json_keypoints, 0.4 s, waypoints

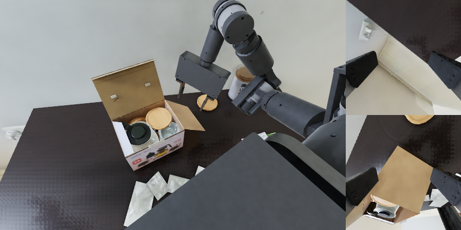R 428 -333 135, 6 18 -98, -92 -37 -12, 86. L 527 380 180, 22 0 -98, -97 -14 -21, 86. Base. Head -35 55. Camera 137 -47 601, 48 -33 -81, -57 -82 0
{"right": {"points": [421.0, -354.0, 252.6, 476.6, -312.9, 141.1, 378.9, -352.2, 128.4]}, "left": {"points": [501.3, 380.0, 296.9, 476.2, 372.1, 168.4, 578.4, 387.5, 191.0]}, "base": [0.0, 0.0, 0.000], "head": [-0.609, 0.952]}

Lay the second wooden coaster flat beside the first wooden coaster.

{"right": {"points": [417.9, -212.2, 282.5, 476.8, -174.3, 171.6, 376.4, -205.3, 158.3]}, "left": {"points": [501.4, 380.0, 296.9, 476.3, 372.1, 168.4, 578.6, 387.7, 191.2]}}
